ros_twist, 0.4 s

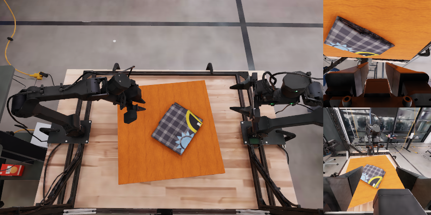R 25 -240 374, 12 94 -33, 99 -13 0, 80. L 58 104 229, 4 -71 -71, 99 10 -5, 30. Camera -307 19 1024, 41 0 -91, 1 -100 0

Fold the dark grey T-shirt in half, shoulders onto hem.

right_twist: {linear: {x: 0.000, y: 0.000, z: 0.000}, angular: {x: 0.00, y: 0.00, z: 0.00}}
right_gripper: {position: 0.080}
left_twist: {linear: {x: -0.004, y: 0.039, z: 0.006}, angular: {x: 0.03, y: -0.05, z: 0.06}}
left_gripper: {position: 0.030}
